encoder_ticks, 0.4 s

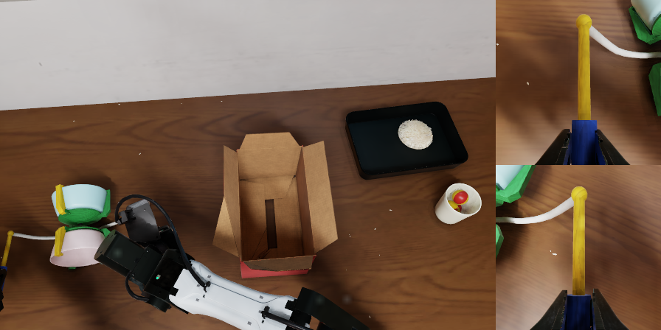R joints 61 124 97 -26 26 30, 338 190 108, 64 25 -72, 36 -93 0, 14. L joints 53 95 58 -30 35 47, 285 488 103, 65 -6 -75, -2 -100 6, 14. Camera 69 3 896, 47 -3 -88, -8 -100 -1
2745,3464,3156,1747,2344,2392,14,2654,3125,2703,1706,2448,2584,14

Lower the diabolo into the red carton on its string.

2730,3394,3158,1768,2252,2243,0,2648,3056,2757,1616,2516,2641,0
